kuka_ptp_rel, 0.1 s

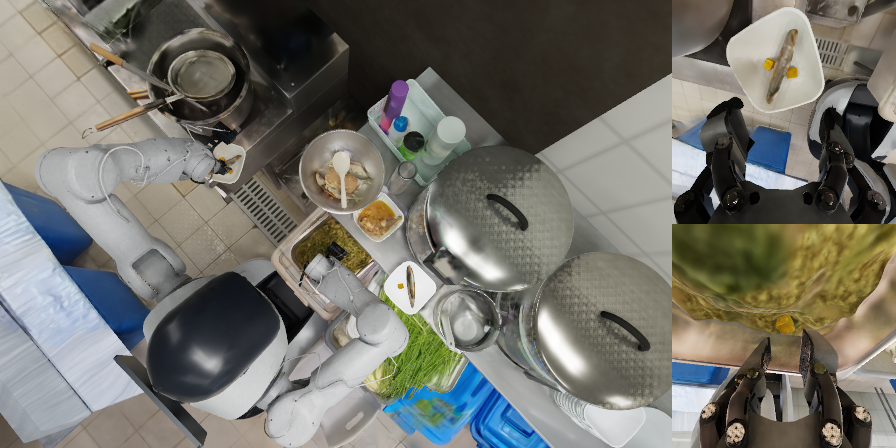R joints 12 -84 -51 -100 84 42 4, 262 -57 -84, -7 0 -100, 10 -100 0, 30. L joints -80 -54 114 -126 -50 15 -18, 295 454 123, 19 20 -96, 14 -98 -17, 74. Camera 297 -85 1348, 10 9 -99, 70 -72 1

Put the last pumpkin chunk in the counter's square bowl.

R: PTP_REL {A1 -0.64, A2 -0.19, A3 -0.18, A4 0.31, A5 0.02, A6 -0.17, A7 -0.51}
R: GRIP(31.4)
L: GRIP(74.6)
